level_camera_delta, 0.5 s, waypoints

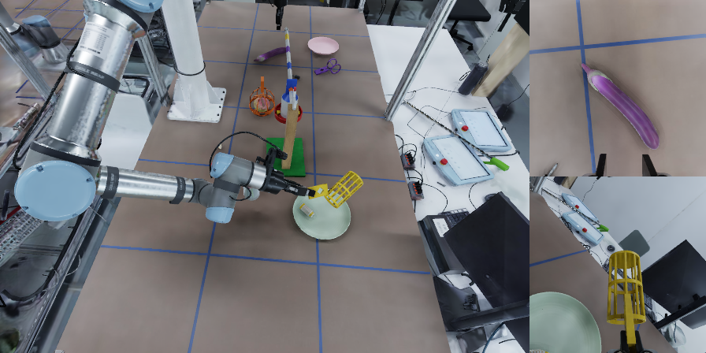R 161 759 467, 91 41 -2, 28 -66 -69, 9. L 95 796 1593, 0 100 0, 17 0 99, 40. Camera 996, 1 82 57, 100 -2 0

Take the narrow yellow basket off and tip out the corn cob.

R468480419400455511491 L499499497500500500503
